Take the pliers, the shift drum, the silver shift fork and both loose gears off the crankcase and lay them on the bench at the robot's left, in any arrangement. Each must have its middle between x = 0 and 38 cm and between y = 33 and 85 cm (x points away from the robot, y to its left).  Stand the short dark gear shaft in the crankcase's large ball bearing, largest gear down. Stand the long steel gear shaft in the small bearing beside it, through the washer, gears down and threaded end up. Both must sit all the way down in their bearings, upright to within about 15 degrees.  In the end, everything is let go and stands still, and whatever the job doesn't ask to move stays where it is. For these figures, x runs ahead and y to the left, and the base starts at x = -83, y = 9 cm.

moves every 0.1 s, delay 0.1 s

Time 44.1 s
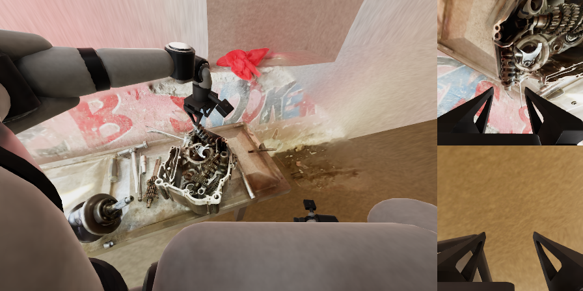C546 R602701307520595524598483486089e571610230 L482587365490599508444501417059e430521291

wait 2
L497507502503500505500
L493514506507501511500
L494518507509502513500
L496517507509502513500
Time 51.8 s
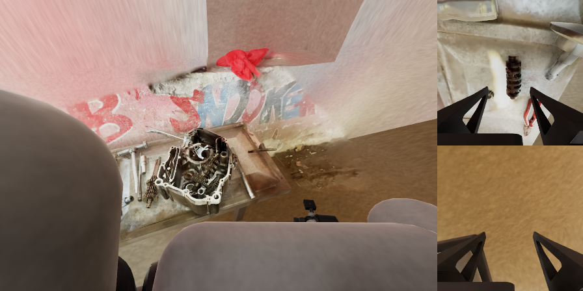C546 R602701307520595524598483486089e571610230 L372612307507600505540501408080e412512245

L542455512499512500500
L545457513498512501500
L552469515499512501500
L557478518500513501500
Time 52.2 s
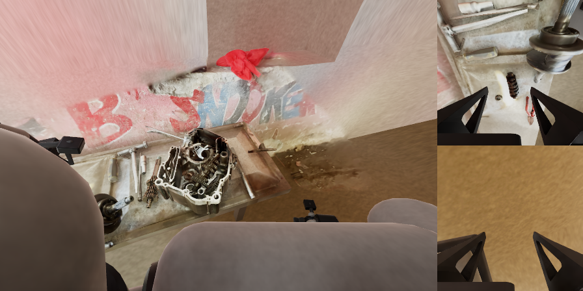C546 R602701307520595524598483486089e571610230 L391596313508600503524501403081e415506236

L560490519499513501500
L561498519498512501500
L565503519497513500500
L565502520498513500500
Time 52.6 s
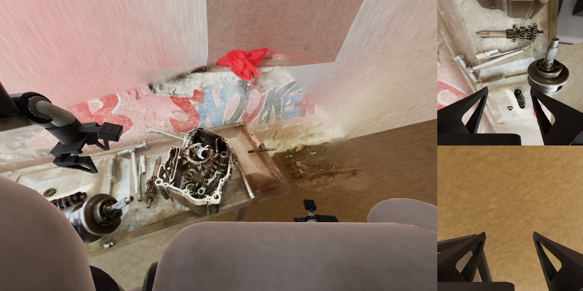C546 R602701307520595524598483486089e571610230 L419591323508600502504502400081e415506238

L563502520498513501500
L564501521499514501500
L565501522499514501500
L565499524499513501500e498514545
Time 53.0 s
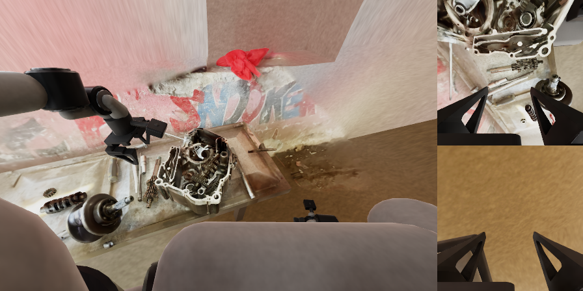C546 R602701307520595524598483486089e571610230 L442592330509600500489501401081e415507249

L565500523499513501500e501518548
L564507517497513501500
L556513512496512501500
L551507517499511500500
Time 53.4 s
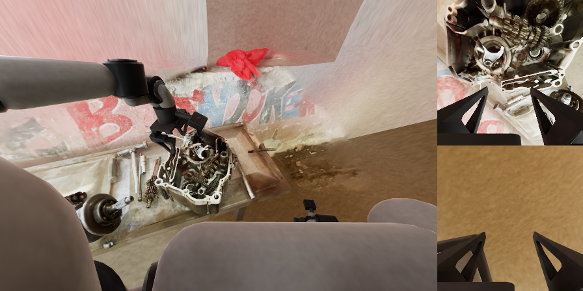C546 R602701307520595524598483486089e571610230 L468591339508600499471501404081e417513267

L538509515499508501500
L529513511499506501500
L520513506499504501500
L513509505
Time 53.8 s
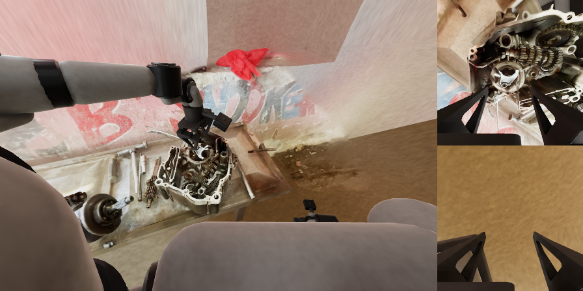C546 R602701307520595524598483486089e571610230 L483595345508600498460501408081e422518280

L504505503
L499503501
L497502501
L497502501
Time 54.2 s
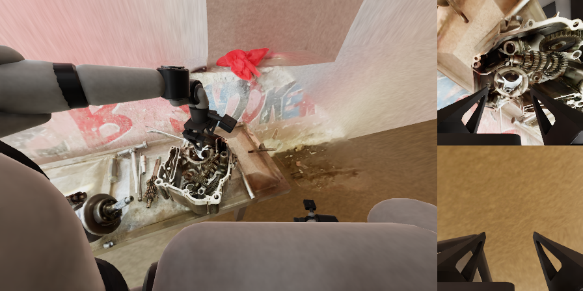C546 R602701307520595524598483486089e571610230 L486596346508600498459501409081e424520283

L497502501
L497502501
L498501500
hold
hold
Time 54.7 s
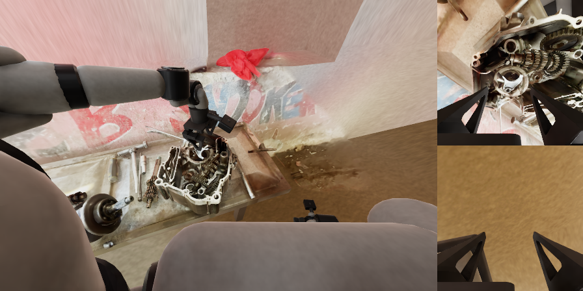C546 R602701307520595524598483486089e571610230 L486596346507600498460501408081e423520283

hold
L498512500497505495500
L497522501495508491500
L496520500496504493500
L497515501499501496500
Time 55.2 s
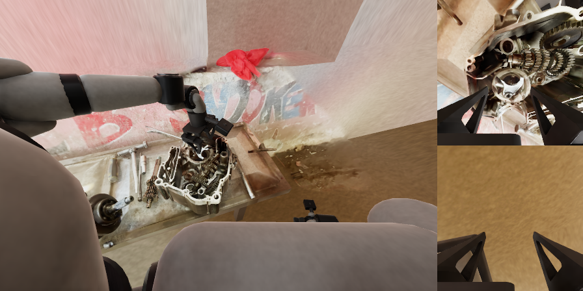C546 R602701307520595524598483486089e571610230 L485602346512599492454499411081e423524284

L501511503501502496500
L500511503500501497500
L499509502
L503506502
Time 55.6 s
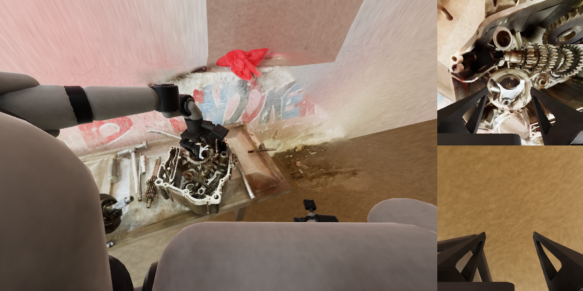C546 R602701307520595524598483486089e571610230 L483608346516598490453498412081e422527284

L504505502
L502506501
L501506501
L501507501
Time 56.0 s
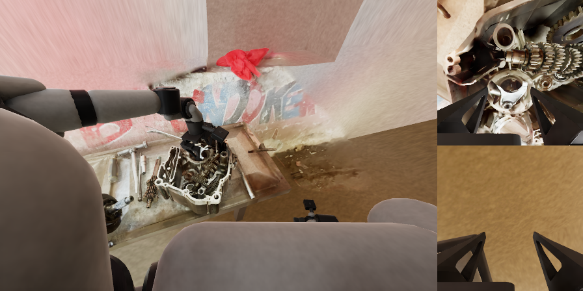C546 R602701307520595524598483486089e571610230 L484610347516598491453499412081e422529285

L502508500
L502505500
L502502500501501499460
L502500500501501499460
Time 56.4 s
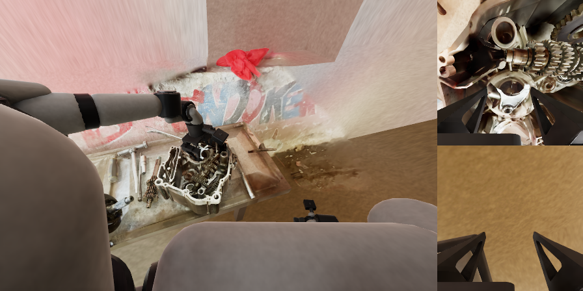C546 R602701307520595524598483486089e571610230 L484612347516598491453499412074e422530285

L501500500501501499460
L501500500501500499460
L501500500501500499460
hold
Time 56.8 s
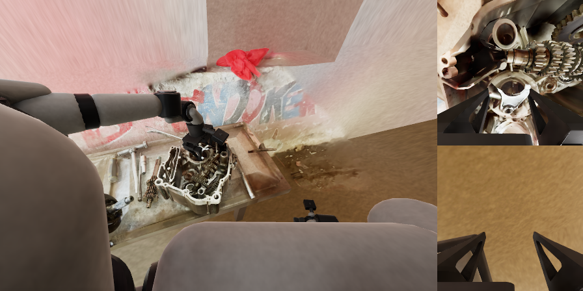C546 R602701307520595524598483486089e571610230 L484612347517598491452500412068e422530285

hold
hold
hold
L500491499
L500482498
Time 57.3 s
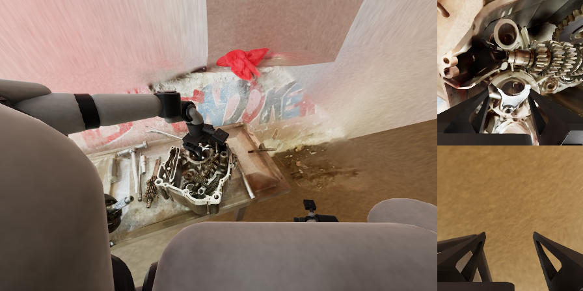C546 R602701307520595524598483486089e571610230 L484612347517598492453501412068e422529285

L500467499
L500454501
L482452500501497500490
L464455498501493500490
